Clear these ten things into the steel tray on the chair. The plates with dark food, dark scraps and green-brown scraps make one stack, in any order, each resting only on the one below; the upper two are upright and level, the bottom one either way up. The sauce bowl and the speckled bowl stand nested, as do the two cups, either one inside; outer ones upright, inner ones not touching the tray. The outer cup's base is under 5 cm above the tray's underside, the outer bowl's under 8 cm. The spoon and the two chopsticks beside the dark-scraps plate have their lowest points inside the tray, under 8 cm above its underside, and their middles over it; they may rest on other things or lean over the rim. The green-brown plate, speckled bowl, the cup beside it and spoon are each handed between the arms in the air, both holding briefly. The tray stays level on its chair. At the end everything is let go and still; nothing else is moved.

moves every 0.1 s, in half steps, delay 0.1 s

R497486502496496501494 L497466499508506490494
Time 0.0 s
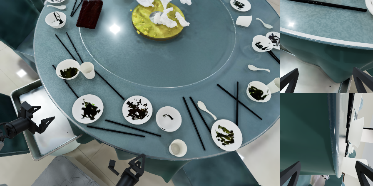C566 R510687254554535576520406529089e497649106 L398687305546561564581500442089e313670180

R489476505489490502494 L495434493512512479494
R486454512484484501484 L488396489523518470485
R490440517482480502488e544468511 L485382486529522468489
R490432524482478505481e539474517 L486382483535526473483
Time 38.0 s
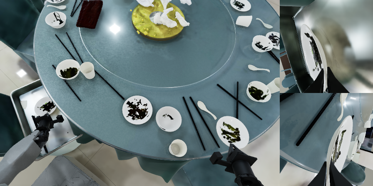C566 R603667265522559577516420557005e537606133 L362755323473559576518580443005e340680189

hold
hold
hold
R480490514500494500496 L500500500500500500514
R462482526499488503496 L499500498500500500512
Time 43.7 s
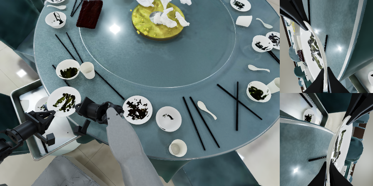C566 R438666306420551532452414516005e526634189 L417666299546552572470585458006e306676205

L499498503500500500494
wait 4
R500500500500500500522
R500500500500500500522
R502502499499500498517
R504508499 L501496502
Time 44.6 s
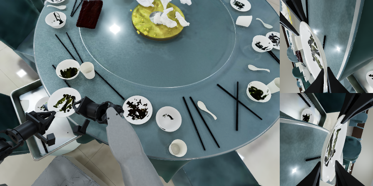C566 R437665306419549532453413515025e526634189 L417667299545554571469584456005e306676206

R503506498 L501494502
R502506499 L501494502
R502506499
R515494494
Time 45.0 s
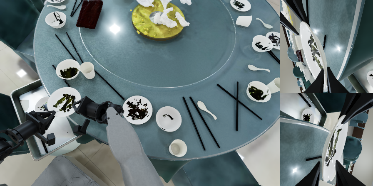C566 R437665306419550532453413516025e526634189 L417667299545553572469585456005e306676206

R529484490
R557470480 L486500500502496499495
R583460477500502500500e542442459 L471500500503492498495
R621472499489520502500e544438455 L438516523503468493495
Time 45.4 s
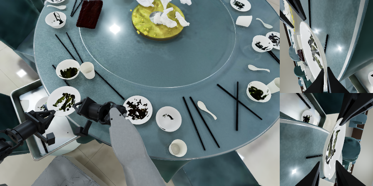C566 R444659303418548531454413515025e529630186 L415665300545550574472586458005e307675202

R647486523481534504500 L412532541503448491495
R656500536479542505500 L389542543509440492495
R651510532477542506500 L381548528511444498495
R647510520477540509500 L368548513512452506495e538462375
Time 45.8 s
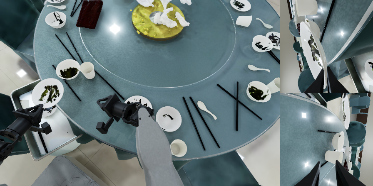C566 R471658308425550543465415539025e535621179 L394670309516541590493591459005e309671188

R647506513476538511500 L366548502511460509495e545456372
R652502502479536512500 L370568502510462508495e554460385
R656502497478536510500 L370594502503460508495e555470414
R653502489478534510500 L407630506488468504495
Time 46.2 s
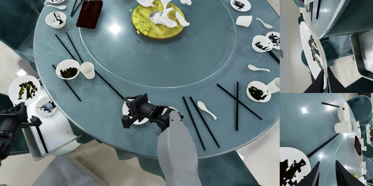C566 R499658310432551553485420559025e538616174 L369680312489533594498594467005e316667173

R651500486479532512500 L445634516483474497495
R650496482480532514500 L477628530484480494495e566534522
R651498479480534514500e502496482 L488628535481482494495e568540536
R650500475479534512505e501502484 L498632533479484490495
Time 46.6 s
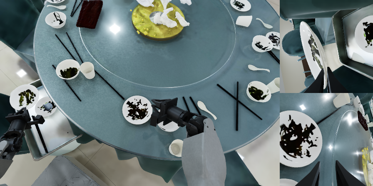C566 R528658307439554558507430571025e539613170 L361707316476545586506589455005e326670172

R646502475480534514505 L502632530478486489495
R644514469480534514500 L499628527480488492495
R644510469482536512500 L501624526484490494495
R645502468484540511500 L503610515491494497495
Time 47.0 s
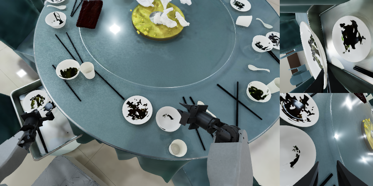C566 R555659302448556565531442575028e539612169 L360733322472557577515582445005e336676181

R644496466484542509500 L506600505495498496495e519516531
R640498464486542507500 L504576499e504510524
R635504460487544506500e497506499 L501562497
R609512468489536505500e495512503 L497538502
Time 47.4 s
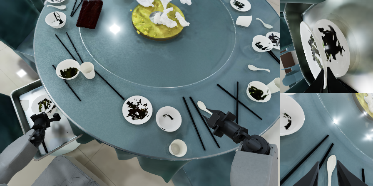C566 R584658297466561572556452567028e540611170 L360749322472560575517580443005e340679186

R579526477492528506500 L501528502
R545546484491518504500 L502512503
R520542501495510503500 L498506501e485502510
R502530511 Le481502508
